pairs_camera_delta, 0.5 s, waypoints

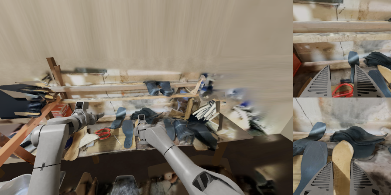R -48 231 878, -13 19 97, 99 -8 15, 53. L -325 109 776, 1 -2 100, 100 0 -1, 72. Base. Camera 642, -1 -89 -46

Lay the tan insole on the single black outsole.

R: position x=-1 y=-38 z=-21 rotation rx=+1.6 ry=+0.4 rz=-0.2 grip=-4 | L: position x=+0 y=+0 z=+0 rotation rx=+0.1 ry=+0.0 rz=+0.1 grip=+1 | base forward=+0 left=+0 turn_left=+0.0
